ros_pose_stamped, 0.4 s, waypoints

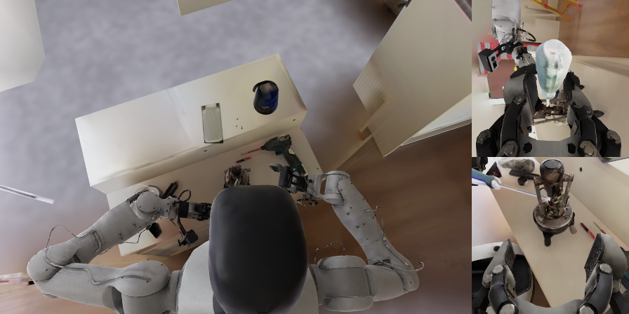R 340 -104 164, 25 91 -34, 97 -26 0, 94. L 221 76 168, -13 -96 -24, -17 26 -95, 30. Camera 70 16 1243, 32 -1 -95, -4 -100 -1
right_pose: {position: {x: 0.3397, y: -0.1039, z: 0.1644}, orientation: {x: -0.649, y: -0.497, z: -0.458, w: 0.350}}
right_gripper: {position: 0.0935}
left_pose: {position: {x: 0.2206, y: 0.0757, z: 0.1676}, orientation: {x: 0.028, y: -0.788, z: 0.606, w: 0.105}}
left_gripper: {position: 0.0299}

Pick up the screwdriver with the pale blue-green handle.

right_pose: {position: {x: 0.3396, y: -0.1046, z: 0.1640}, orientation: {x: -0.652, y: -0.492, z: -0.460, w: 0.348}}
right_gripper: {position: 0.0927}
left_pose: {position: {x: 0.2013, y: 0.0915, z: 0.1726}, orientation: {x: 0.029, y: -0.788, z: 0.606, w: 0.104}}
left_gripper: {position: 0.0000}
